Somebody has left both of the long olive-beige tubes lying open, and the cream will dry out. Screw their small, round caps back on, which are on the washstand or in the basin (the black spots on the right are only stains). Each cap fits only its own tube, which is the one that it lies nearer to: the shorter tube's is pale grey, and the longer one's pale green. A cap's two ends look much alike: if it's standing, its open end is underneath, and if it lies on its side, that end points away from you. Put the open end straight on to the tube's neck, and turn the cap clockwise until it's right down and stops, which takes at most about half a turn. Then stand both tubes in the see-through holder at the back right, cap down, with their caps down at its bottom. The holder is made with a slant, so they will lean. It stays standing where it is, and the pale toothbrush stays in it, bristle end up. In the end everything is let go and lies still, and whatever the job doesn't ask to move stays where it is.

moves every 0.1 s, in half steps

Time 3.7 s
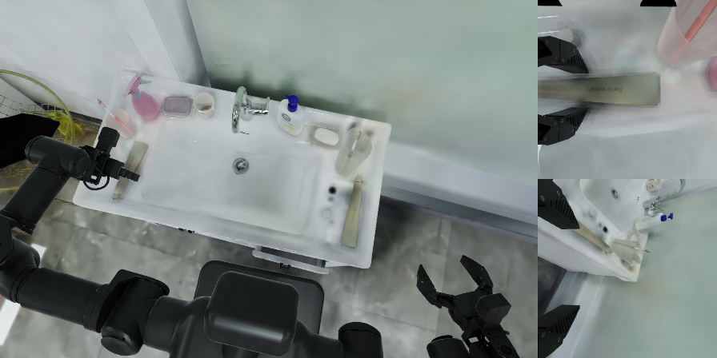C575 R608730261485557580598498520108e573746168 L376790331499599510595505468055e359690257

L497502497
hold
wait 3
R500500500500500500460 L500500500500498500460
R500500500500500500460 L500500500500498500460
R500500500500500500460 L497502503500500500460
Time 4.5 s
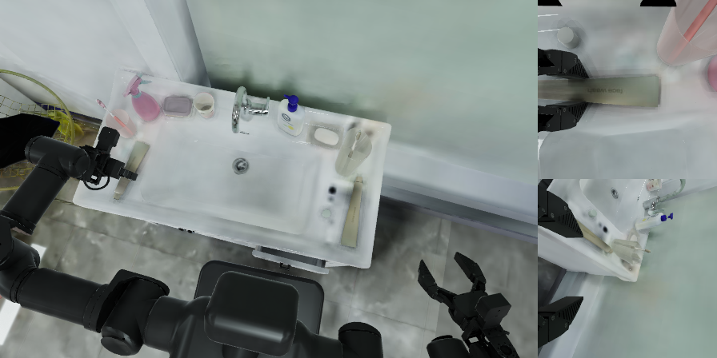C575 R608730261485557580598498520081e573746168 L376789331499599510595504468032e359690257

R500500500500500500460 L494504500501500501469
R500500500500500500473 L495504497499500501470
R500500500500500500483 L497504497499500501470
R500500500500500500493 L496504496499500501470
L497504497
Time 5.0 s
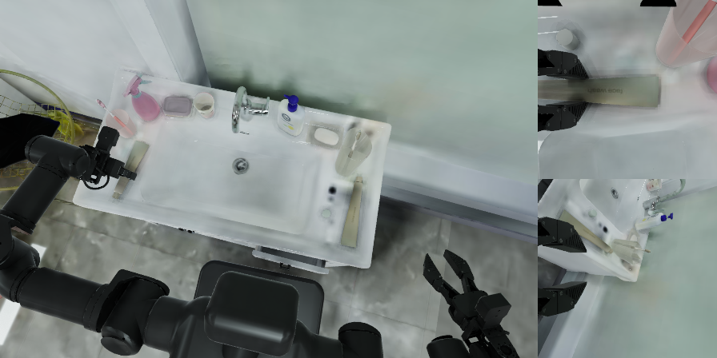C575 R608730261485557580598498520047e573745168 L376789332499599511595505468032e359689257

L497504497
L499504496
L499504496
R501504513497492487500 L497488497
R501506528492484475500 L497474497
R494512548490472461500 L510458505500504500490
R489516560487464450500e550450472 L517450517501510499490
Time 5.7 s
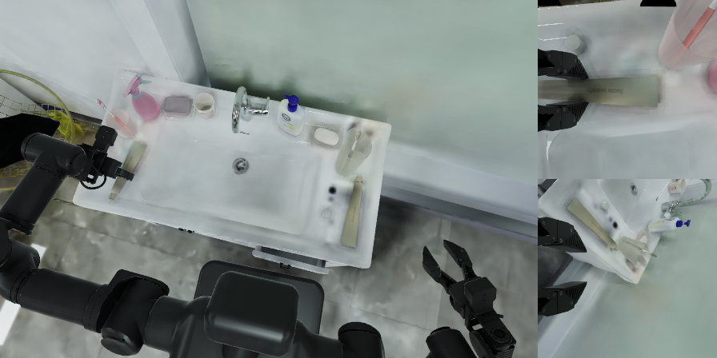C575 R608731268488564576592477533047e578742167 L375785330498600509594505467032e360688257

R478518568488452441500e558438469 L540456524497528497490
R468518569488442436500 L559466530496544498490
R451516568495436440500 L581470525496558501490
R435510566499430448500 L594474513494566502490
R412498554505424466500 L603470505497570503490
